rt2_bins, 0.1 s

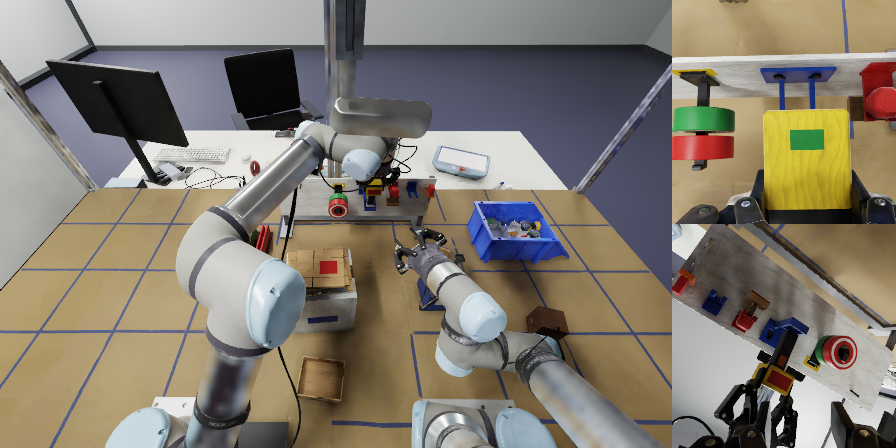R 432 -193 335, 91 24 -34, -39 79 -47, 46. L 662 -129 315, 30 0 -95, 0 -100 0, 53. Camera -70 -12 926, 68 1 -73, 0 -100 0

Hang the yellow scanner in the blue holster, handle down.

0 128 128 128 128 128 128 122 128 128 128 128 128 128 218
